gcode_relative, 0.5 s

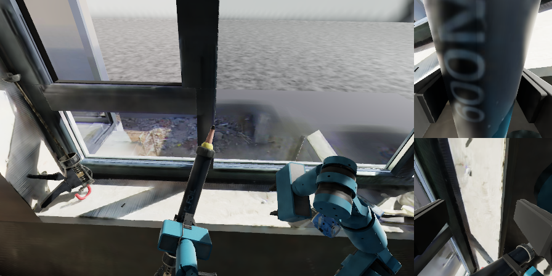R 453 -222 170, 41 12 -90, -91 12 -40, 71. L 436 74 83, 82 14 -56, -6 -95 -31, 54. Base. Camera 56 0 708, 81 -1 -59, 0 -100 1

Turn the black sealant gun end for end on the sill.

T1 G91 G1 X-3.2 Y-16.4 Z6.6 A0.0 B0.0 C0.0 S71.7
T2 G91 G1 X-3.8 Y10.8 Z-0.7 A-16.0 B2.9 C11.9 S12.7
